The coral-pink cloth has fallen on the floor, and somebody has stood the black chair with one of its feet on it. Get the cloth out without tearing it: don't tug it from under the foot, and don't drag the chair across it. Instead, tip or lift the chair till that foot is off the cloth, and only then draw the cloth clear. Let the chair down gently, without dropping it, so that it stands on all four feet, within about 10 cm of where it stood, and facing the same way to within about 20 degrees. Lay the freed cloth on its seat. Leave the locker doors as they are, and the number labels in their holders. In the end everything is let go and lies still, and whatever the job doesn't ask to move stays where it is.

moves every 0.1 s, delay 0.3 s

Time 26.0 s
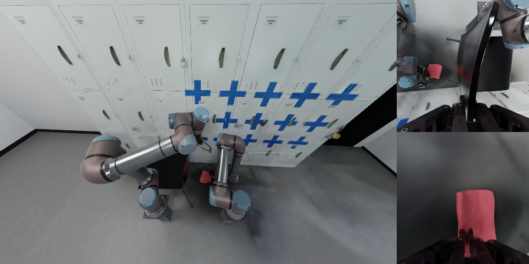C545 R539845404476597509413474541009 L489662376480596519403478506013

R513478497499499500491 L517514500500500504490
R513478497 L516514500500500504490
R513478497498500500491 L516514500501500504490
R513478496 L516514500501500504490
R513479496 L516514500501500504490
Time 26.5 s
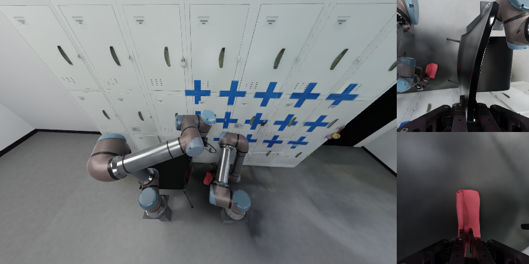C545 R542839402475596508412474541009 L495666375477596519403476506013

R513479496 L515514500501500504490
R513479496499500501491 L514513500500500504490
R513479496 L510511501500500504490
R513478496 L507509501500500503490
R513478496499499501491 L504507501
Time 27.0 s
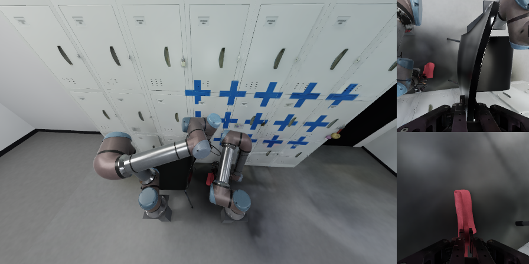C545 R546832401475597506412474541009 L501670375475595519404473506013

R513478496 L502505501
R513478496 L500504501500500502514
R513479496 L499503502500500502505
R513479496499500500491 L497502502500500502514
R513479496 L497501502500500502514
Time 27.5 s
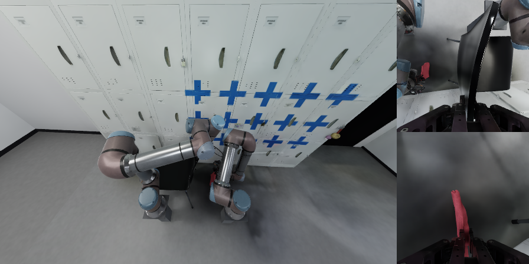C545 R550826400474596505413474541009 L504672374473594519404471507013

R513479496499500501491 L497501502500500501521
R513479496 L497500501500500501515
R513478496499499501491 L502494499501500501527
R513478496 L503490499500499500524
R513478496 L505485499500499500527
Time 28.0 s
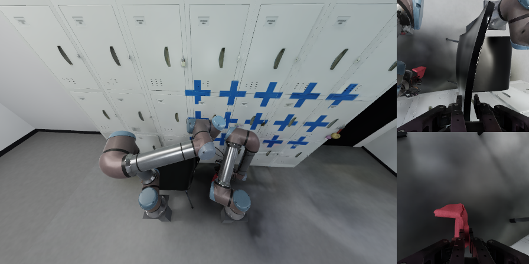C545 R554820399473596504413474541009 L504673375472594519405470507025

R513479496499500500491 L507482499500500500523
R513479496 L507480499500500500523
R513479496498500500491 L508478499500500500518
R513479496 L508478499500500500521
R513479496 L508477499500500500518
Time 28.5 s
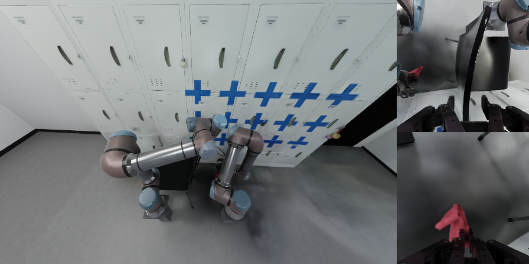C545 R557814398473596503412474541009 L505670375471594519405470506053

R513479495 L505477499500500500516
R513479495499499501491 L502477499500500500513
R513479495 L498477499500500500510
R513478496 L496477500500500500506
R513478496 L494477500500500500506
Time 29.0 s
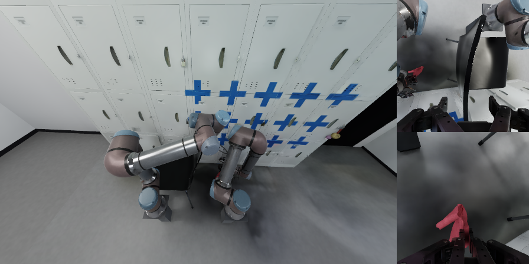C545 R561808397473596502413474541009 L507663374471594519405470506075

R513478496499500500491 L494477500500500500505
R512481496 L494478500500500500505
R511483496 L494479500
R508488497 L495484501
R505493498 L497490501
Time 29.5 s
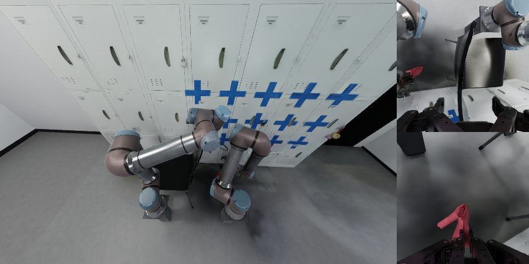C545 R565801396472596501412474541009 L506656374471594519405470506084

R503496499 L498494501
R501498499 L499497501
hold
hold
hold
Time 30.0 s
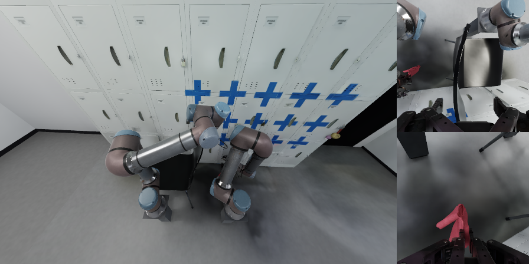C545 R567798395472596500413474541009 L505652374471594519405470506087

hold
hold
hold
hold
hold
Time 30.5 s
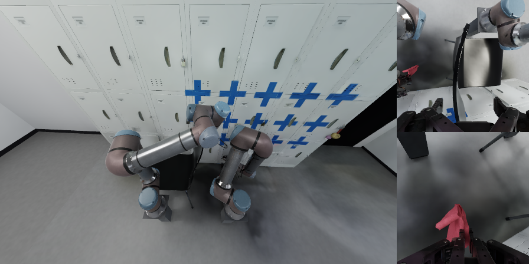C545 R567798395472596500412474541009 L505652374471594519405470506087

hold
hold
hold
hold
hold
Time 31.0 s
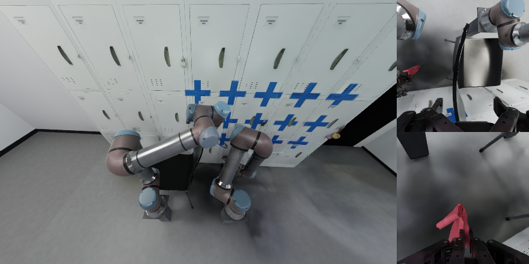C545 R567798395472596500412474541009 L505652374471594519405470506087

hold
hold
hold
hold
hold
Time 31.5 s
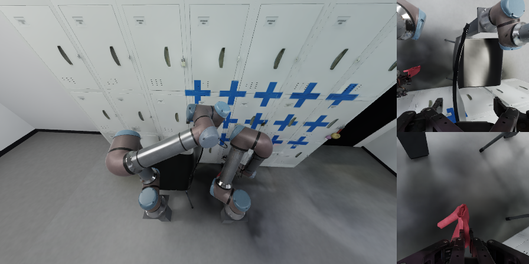C545 R567798395472596500412474541009 L505652374471594519405470506087

hold
hold
hold
hold
hold
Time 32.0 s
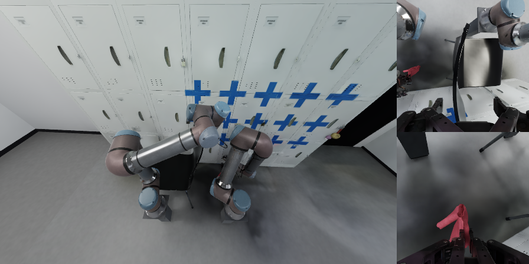C545 R567798395472596500412474541009 L505652374471594519405470506087

hold
hold
hold
hold
hold
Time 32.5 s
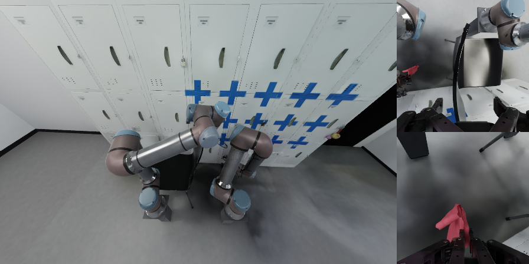C545 R567798395472596500412474541009 L505652374471594519405470506087

hold
hold
hold
hold
hold
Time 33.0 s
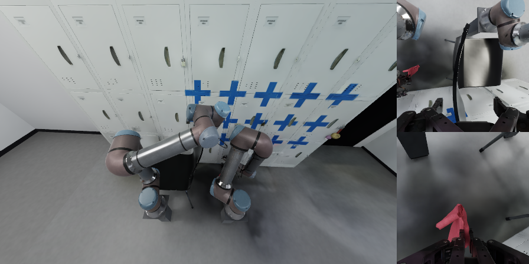C545 R567798395472596500412474541009 L505652374471594519405470506087

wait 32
L497495497500500499500
L489482490501499497500
L475463478503499493500
L455441466505497489500
L432422455506496484500
L405409449507495480500
L419427460506496483500
L397427462505496480500
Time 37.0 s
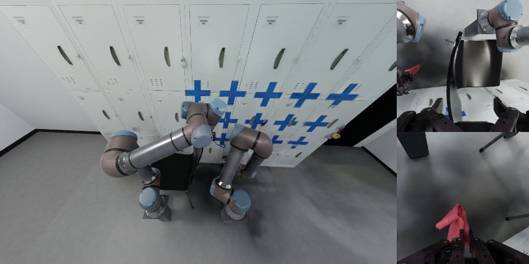C545 R567798395472596500412474541009 L501646371474594520404473505087

L374432468504495477500
L395448477502496481500
L370454484501495478500
L402471492500496484500
L377479502498495480500
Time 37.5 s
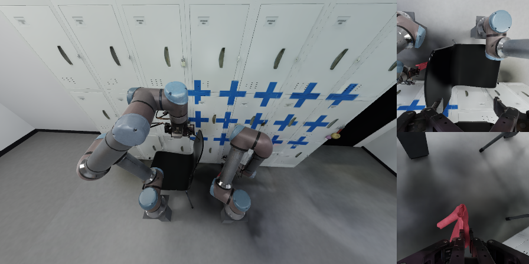C545 R567798395472596500412474541009 L471620356494596526400494499087

L355492515496494477500
L380498516496495481500
L365514530494495478500
L402516527495496484500
L390532541493496481500
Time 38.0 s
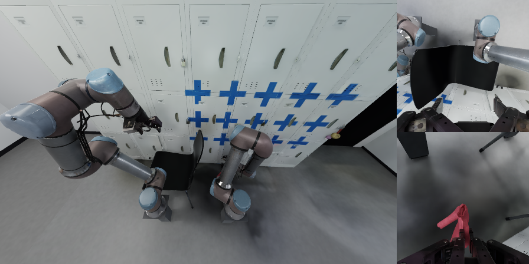C545 R567798395472596500412474541009 L435610354512596526401514494087

L385548554491495480500
L408543546492496484500
L408557556490496483500
L416566560489496484500
L424573563489497484500
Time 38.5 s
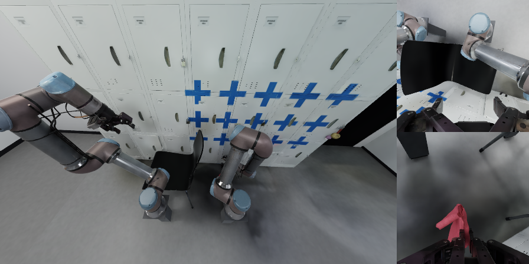C545 R567798395472596500412474541009 L400617363530593521406533488087

L436571559489497486500
L454558547491498489500
L471540532494498493500
L484524519496499496500
L492513510
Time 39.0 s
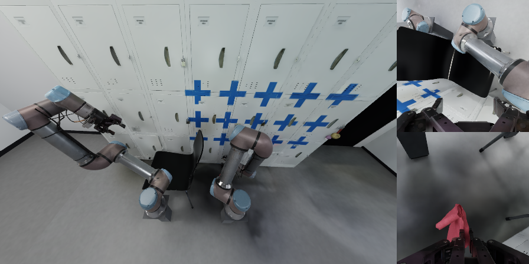C545 R567798395472596500412474541009 L375635380545589512414546480087

L496506505
L498503503
L499501502
hold
hold
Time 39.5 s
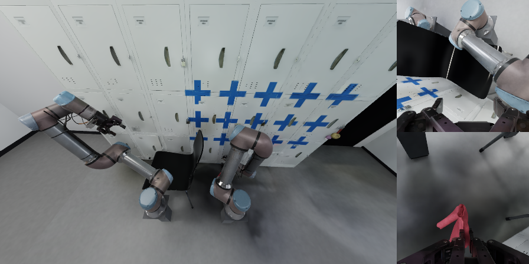C545 R567798395472596500412474541009 L370643386549587509416549478087

hold
hold
hold
hold
hold
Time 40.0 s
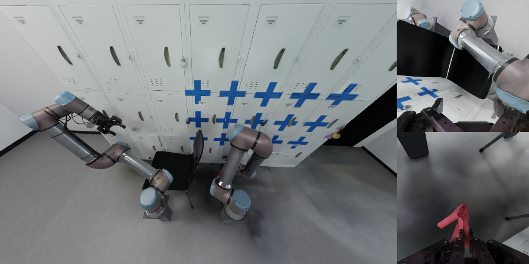C545 R567798395472596500412474541009 L369643387549587509416549477087

hold
hold
hold
hold
hold
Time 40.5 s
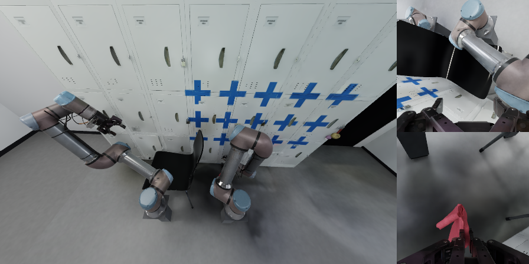C545 R567798395472596500412474541009 L369643387549587509416550477087

hold
hold
hold
hold
hold
